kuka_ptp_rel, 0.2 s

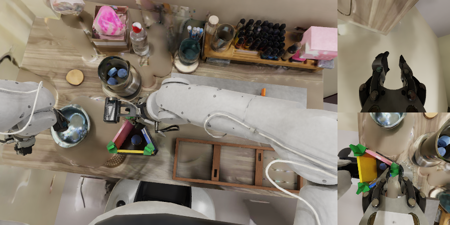R joints 23 -94 -42 -86 11 -17 17, 321 163 155, -11 55 -83, 99 14 -4, 24. L joints -57 -59 98 -124 -11 -7 -56, 164 464 201, -42 49 -77, -78 -62 3, 26. Camera 223 24 913, 17 3 -99, 18 -98 0

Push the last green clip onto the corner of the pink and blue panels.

R: PTP_REL {A1 -0.02, A2 -0.19, A3 -0.11, A4 -0.03, A5 0.17, A6 0.14, A7 0.36}
R: GRIP(41.1)
L: GRIP(26.9)
